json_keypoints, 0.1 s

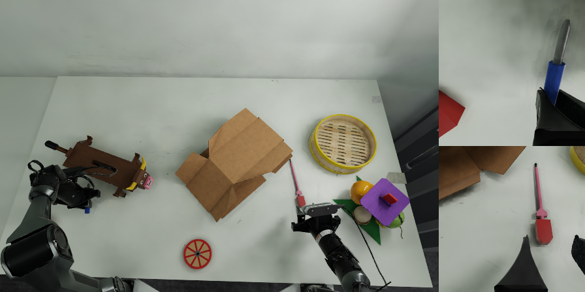R 256 -284 57, 73 14 -67, 17 -98 -1, 49. L 261 444 39, -10 -3 -99, 19 -98 1, 13. Camera 62 -21 943, 42 2 -91, 2 -100 -2
{"right": {"points": [169.1, -300.7, 137.7, 250.2, -250.5, 57.2, 262.2, -318.1, 56.4]}, "left": {"points": [273.0, 448.0, 158.3, 264.4, 427.8, 39.1, 258.2, 460.6, 38.7]}}

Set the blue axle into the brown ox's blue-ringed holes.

{"right": {"points": [170.5, -302.4, 142.2, 253.3, -253.4, 62.8, 265.0, -320.3, 62.7]}, "left": {"points": [278.6, 444.4, 160.4, 267.3, 435.0, 40.8, 268.1, 455.0, 40.9]}}
